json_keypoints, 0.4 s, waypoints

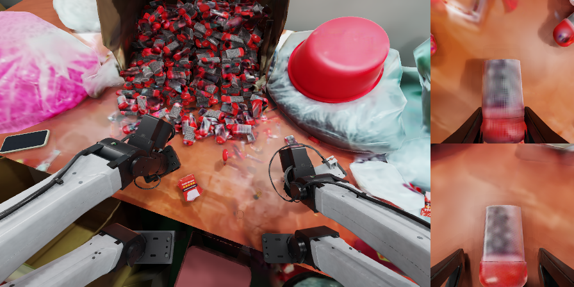R 193 -315 16, 29 -63 -72, -90 -43 1, 69. L 228 152 60, 29 -5 -95, 45 -88 18, 38. Camera 54 1 555, 45 1 -89, 0 -100 0
{"right": {"points": [157.4, -239.0, 102.5, 232.7, -295.9, 16.1, 152.3, -333.9, 16.7]}, "left": {"points": [192.2, 157.7, 175.0, 240.5, 126.4, 65.8, 214.6, 177.1, 55.2]}}

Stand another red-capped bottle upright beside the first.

{"right": {"points": [158.0, -237.9, 102.1, 233.0, -296.0, 16.4, 152.9, -333.6, 17.4]}, "left": {"points": [243.1, 143.5, 187.5, 268.1, 83.0, 84.3, 229.6, 106.0, 72.0]}}
